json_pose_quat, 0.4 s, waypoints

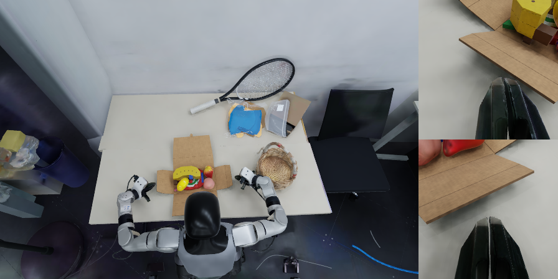R 310 -166 33, 43 73 -53, 86 -51 0, 0. L 293 257 50, 59 -64 -49, -74 -68 0, 0. Camera -118 -13 1174, 50 -2 -86, -5 -100 -1
{"right": {"position": [0.310, -0.166, 0.033], "rotation": [0.240, -0.759, -0.435, -0.421], "gripper": 0.000}, "left": {"position": [0.293, 0.257, 0.050], "rotation": [0.204, 0.790, -0.347, 0.463], "gripper": 0.000}}

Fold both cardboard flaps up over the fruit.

{"right": {"rotation": [0.240, -0.759, -0.436, -0.420]}, "left": {"position": [0.291, 0.267, 0.043], "rotation": [0.194, 0.790, -0.334, 0.476]}}
